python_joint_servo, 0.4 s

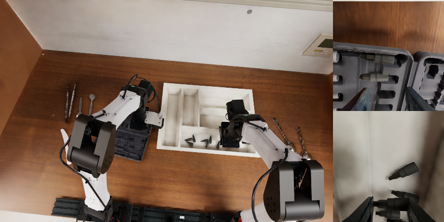R joints 9 102 63 -45 0 94, 325 -201 47, 9 2 -100, -99 -6 -9, 34. L joints -14 117 84 -61 2 76, 346 160 43, -10 -3 -99, -99 -1 11, 36. Camera 58 35 845, 43 3 -90, 10 -99 2
right.servo_j([0.149, 1.782, 1.104, -0.792, 0.002, 1.648])
right.gripper.move(0.034)
left.servo_j([-0.249, 2.035, 1.461, -1.071, 0.033, 1.324])
left.gripper.move(0.036)

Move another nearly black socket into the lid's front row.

right.servo_j([0.160, 1.699, 1.201, -0.901, -0.121, 1.642])
right.gripper.move(0.028)
left.servo_j([-0.213, 2.011, 1.602, -1.161, 0.257, 1.057])
